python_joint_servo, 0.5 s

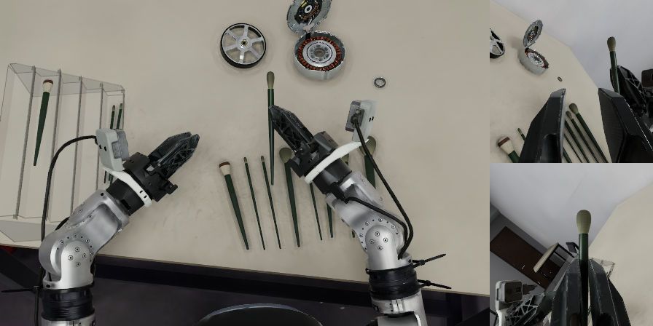R joints -26 -15 0 -3 76 30 3, 396 -52 193, 79 58 19, 49 -42 -76, 7. L joints -28 28 5 0 -74 49 -15, 374 74 173, 67 -74 3, -56 -48 67, 25. Camera 0 4 849, 44 -1 -90, -7 -100 -2
right.servo_j([-0.460, -0.260, -0.003, -0.048, 1.327, 0.528, 0.055])
right.gripper.move(0.007)
left.servo_j([-0.492, 0.497, 0.092, 0.003, -1.287, 0.851, -0.253])
left.gripper.move(0.025)

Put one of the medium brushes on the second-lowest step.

right.servo_j([-0.546, -0.135, 0.034, 0.088, 1.287, 0.413, 0.224])
right.gripper.move(0.000)
left.servo_j([-0.481, 0.401, 0.092, 0.058, -1.319, 0.785, -0.417])
left.gripper.move(0.026)
